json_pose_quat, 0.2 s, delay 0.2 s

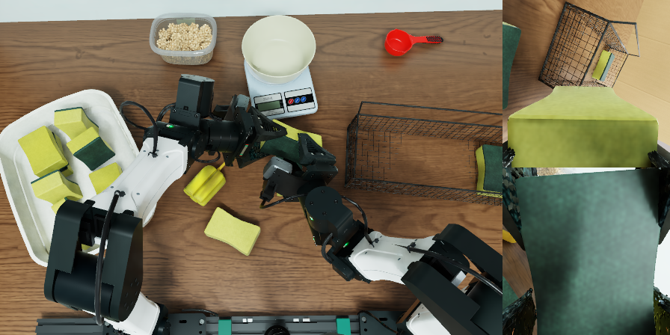R 333 -33 147, 94 26 -20, 30 -43 85, 65. L 347 10 165, 12 -87 -47, 30 -42 86, 50. Camera 17 26 915, 34 3 -94, -1 -100 -4
{"right": {"position": [0.333, -0.033, 0.147], "rotation": [0.241, 0.611, 0.478, 0.583], "gripper": 0.065}, "left": {"position": [0.347, 0.010, 0.165], "rotation": [0.514, 0.843, 0.160, -0.026], "gripper": 0.050}}

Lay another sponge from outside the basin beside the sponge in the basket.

{"right": {"position": [0.333, -0.034, 0.147], "rotation": [0.241, 0.612, 0.478, 0.583], "gripper": 0.054}, "left": {"position": [0.346, 0.011, 0.165], "rotation": [0.513, 0.843, 0.160, -0.027], "gripper": 0.046}}
